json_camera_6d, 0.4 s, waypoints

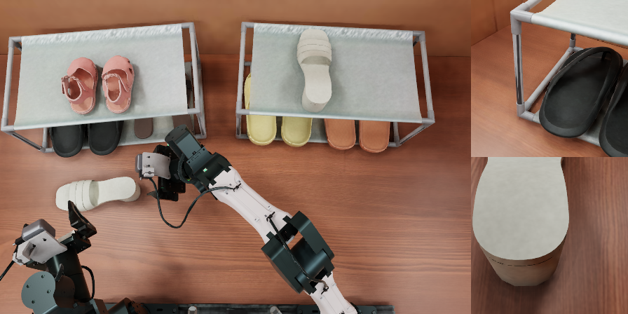R -214 52 884, -79 20 57, -4 -96 27, 89. L -384 126 708, -49 -76 43, 87 -48 13, 93. Camera 969, 0 -28 -96
{"right": {"position": [-0.214, 0.052, 0.884], "rotation": [-0.606, -0.193, -0.772, -0.043, -0.961, 0.274], "gripper": 0.089}, "left": {"position": [-0.384, 0.126, 0.708], "rotation": [-0.110, -0.440, -0.891, 0.868, -0.480, 0.130], "gripper": 0.093}}

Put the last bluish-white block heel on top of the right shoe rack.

{"right": {"position": [-0.223, 0.062, 0.886], "rotation": [-0.596, -0.178, -0.783, -0.083, -0.956, 0.280], "gripper": 0.090}, "left": {"position": [-0.385, 0.126, 0.708], "rotation": [-0.115, -0.452, -0.884, 0.867, -0.479, 0.133], "gripper": 0.093}}
